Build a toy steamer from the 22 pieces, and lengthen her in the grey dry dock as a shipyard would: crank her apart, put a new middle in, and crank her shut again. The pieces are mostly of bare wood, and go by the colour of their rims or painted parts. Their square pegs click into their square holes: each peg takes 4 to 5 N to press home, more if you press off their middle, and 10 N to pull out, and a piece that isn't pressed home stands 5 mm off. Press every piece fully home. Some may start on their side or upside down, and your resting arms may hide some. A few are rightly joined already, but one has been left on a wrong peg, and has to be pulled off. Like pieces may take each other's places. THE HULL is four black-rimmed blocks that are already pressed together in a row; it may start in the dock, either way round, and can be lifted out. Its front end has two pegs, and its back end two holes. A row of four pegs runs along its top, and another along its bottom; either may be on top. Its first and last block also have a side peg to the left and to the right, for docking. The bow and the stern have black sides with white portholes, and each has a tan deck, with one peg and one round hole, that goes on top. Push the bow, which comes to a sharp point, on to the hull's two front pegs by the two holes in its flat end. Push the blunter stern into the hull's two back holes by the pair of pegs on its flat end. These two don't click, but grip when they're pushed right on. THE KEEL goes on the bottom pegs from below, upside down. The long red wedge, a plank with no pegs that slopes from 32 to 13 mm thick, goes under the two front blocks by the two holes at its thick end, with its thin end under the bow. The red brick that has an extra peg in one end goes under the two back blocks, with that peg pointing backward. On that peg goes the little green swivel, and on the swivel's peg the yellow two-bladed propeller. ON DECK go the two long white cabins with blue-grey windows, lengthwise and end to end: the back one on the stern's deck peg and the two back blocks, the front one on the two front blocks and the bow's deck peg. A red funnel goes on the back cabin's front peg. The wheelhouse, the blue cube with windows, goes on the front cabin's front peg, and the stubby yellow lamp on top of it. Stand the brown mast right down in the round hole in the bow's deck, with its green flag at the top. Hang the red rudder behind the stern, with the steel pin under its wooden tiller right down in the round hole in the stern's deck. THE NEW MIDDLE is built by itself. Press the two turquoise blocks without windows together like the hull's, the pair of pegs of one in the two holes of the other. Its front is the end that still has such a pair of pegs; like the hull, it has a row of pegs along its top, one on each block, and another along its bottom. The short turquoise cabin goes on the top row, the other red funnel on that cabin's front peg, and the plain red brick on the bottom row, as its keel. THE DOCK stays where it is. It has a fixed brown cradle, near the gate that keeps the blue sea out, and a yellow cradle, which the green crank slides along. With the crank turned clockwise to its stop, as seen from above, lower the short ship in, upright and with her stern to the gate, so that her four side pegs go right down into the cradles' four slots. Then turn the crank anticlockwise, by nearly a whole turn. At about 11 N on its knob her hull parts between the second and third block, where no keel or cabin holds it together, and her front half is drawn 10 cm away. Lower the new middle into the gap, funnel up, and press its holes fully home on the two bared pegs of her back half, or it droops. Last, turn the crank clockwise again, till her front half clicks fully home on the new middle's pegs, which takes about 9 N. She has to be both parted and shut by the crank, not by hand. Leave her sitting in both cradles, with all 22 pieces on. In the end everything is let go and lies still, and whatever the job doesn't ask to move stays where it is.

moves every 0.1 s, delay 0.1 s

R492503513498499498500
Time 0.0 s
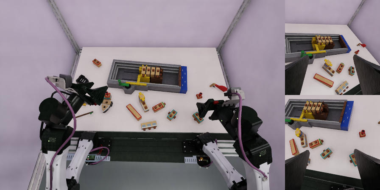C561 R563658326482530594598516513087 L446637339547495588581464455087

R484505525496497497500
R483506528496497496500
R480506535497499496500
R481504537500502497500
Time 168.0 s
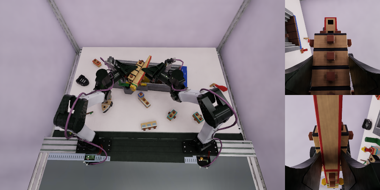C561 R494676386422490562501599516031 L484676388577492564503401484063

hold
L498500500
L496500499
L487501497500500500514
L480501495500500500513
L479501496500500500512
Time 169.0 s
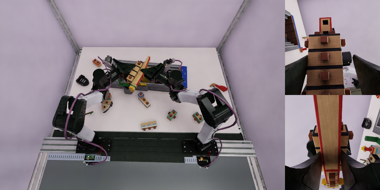C561 R492676385421491561501599516031 L480673387578489561502402480086

R505499503 L478510495496498501500
R505498503 L481510496496498500500
R504498503 L481511495496498500500
R505498503 L480511496496498500500
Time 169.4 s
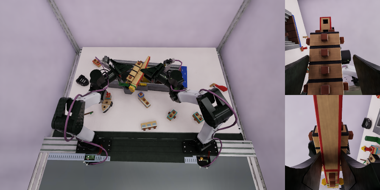C561 R492676385421491561501599516031 L478673386578489561502402480086

R505498503 L480510496496498501500
R505498503 L483510497496498501500
R504498503 L487511497495498501500
R505497503 L489513498494498501500
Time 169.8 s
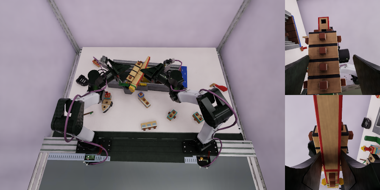C561 R492677385421492561502599516031 L476672386579488561501402478086

R505497503 L489514499494498501500
R505497503 L488514499494497501500
R504497502 L488514499494497501500
R505497503 L488514499494497501500
R504497502 L488514499494497501500
R504497502 L488515499494497501500
R504497502 L488515499494497501500
R504497502 L488515499494497501500
R504497502 L488514499494497501500
R504497502 L488514499494497501500
R503498502 L490513500494498501500
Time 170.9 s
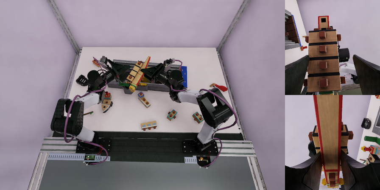C561 R493677385422492562502599516031 L475673385578488561502402479086

R502498500 L492511500495498501500
R500498499 L493511500495498501500
R500498498 L493511501495498500500
R500498498 L493511501495498501500
R499497498 L493511501495498501500
R499498498 L493511501495498501500
R499498498 L493511501495498501500
R500498498 L493511501495498501500
R500498498 L493511500495498501500
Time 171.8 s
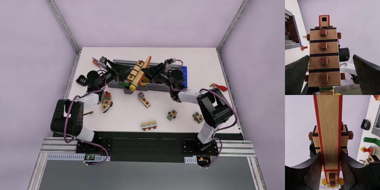C561 R493677386422492562502599516031 L474674385578489562502402480086

R500498498 L495508500496499500500
R499498498 L498505500
R499498498 L499502500
R499498498 L500502500
